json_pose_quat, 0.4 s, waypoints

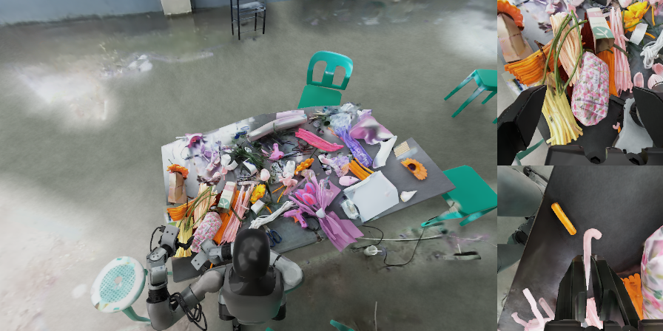R 117 191 45, -1 2 -100, 71 71 1, 5. L 152 288 256, 75 -27 -60, -32 -95 3, 82. Camera -109 14 1199, 54 3 -84, 6 -100 0
{"right": {"position": [0.117, 0.191, 0.045], "rotation": [0.008, -0.382, -0.924, -0.009], "gripper": 0.005}, "left": {"position": [0.152, 0.288, 0.256], "rotation": [0.083, 0.885, -0.139, 0.437], "gripper": 0.082}}

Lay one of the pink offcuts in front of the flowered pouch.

{"right": {"position": [0.121, 0.190, 0.024], "rotation": [-0.001, -0.379, -0.925, -0.011], "gripper": 0.000}}
